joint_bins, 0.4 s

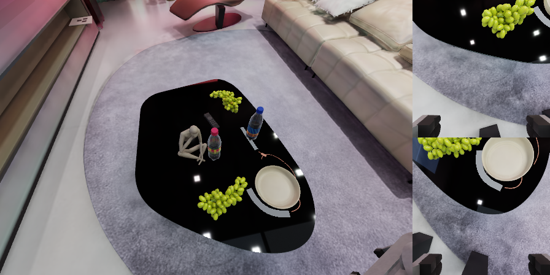R joints 5 -28 -5 -152 4 125 27, 383 -238 304, 3 9 -100, 28 -96 -8, 78. L joints -6 -24 -2 -153 -1 134 54, 402 193 285, 10 -1 -99, -28 -96 -2, 78. Camera 484 97 771, 55 -7 -83, -19 -98 -4

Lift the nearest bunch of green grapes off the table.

138 147 117 144 143 131 92 255 122 157 125 145 129 145 146 255
